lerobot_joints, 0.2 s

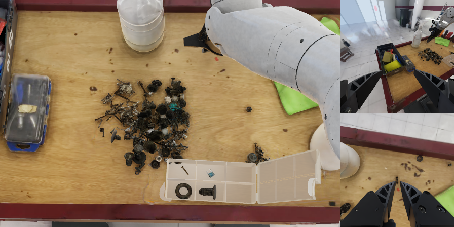R joints 18 -78 -60 -72 161 30 -21, 550 -115 36, 27 4 -96, 16 -99 0, 12. L joints 130 -62 -167 -128 -15 49 -82, 259 414 233, 75 -30 -59, -39 -92 -2, 90. Camera 162 -24 918, 26 0 -96, 2 -100 0
{"right_j1.pos": 18.1, "right_j2.pos": -77.8, "right_j3.pos": -59.8, "right_j4.pos": -71.7, "right_j5.pos": 160.7, "right_j6.pos": 29.9, "right_j7.pos": -20.6, "right_grip.pos": 14, "left_j1.pos": 130.0, "left_j2.pos": -62.4, "left_j3.pos": -167.2, "left_j4.pos": -128.5, "left_j5.pos": -15.4, "left_j6.pos": 48.9, "left_j7.pos": -82.5, "left_grip.pos": 100}

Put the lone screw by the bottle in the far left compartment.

{"right_j1.pos": 15.6, "right_j2.pos": -78.9, "right_j3.pos": -59.8, "right_j4.pos": -68.6, "right_j5.pos": 159.7, "right_j6.pos": 30.3, "right_j7.pos": -19.5, "right_grip.pos": 15, "left_j1.pos": 130.0, "left_j2.pos": -62.4, "left_j3.pos": -167.2, "left_j4.pos": -128.5, "left_j5.pos": -15.4, "left_j6.pos": 48.9, "left_j7.pos": -82.5, "left_grip.pos": 100}
